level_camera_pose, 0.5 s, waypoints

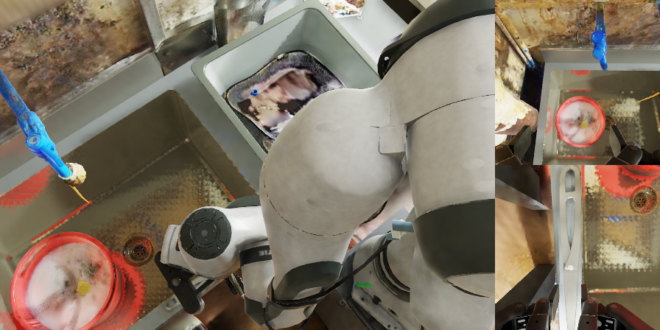R -51 933 119, 1 100 0, -57 0 82, 29. L -401 550 36, -31 87 40, 79 0 61, 89. Camera 947, 0 94 34, 100 0 0
R487733280501600500443500582029 L400637259469587540579500561089

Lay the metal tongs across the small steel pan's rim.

R487733280500600500443500582000
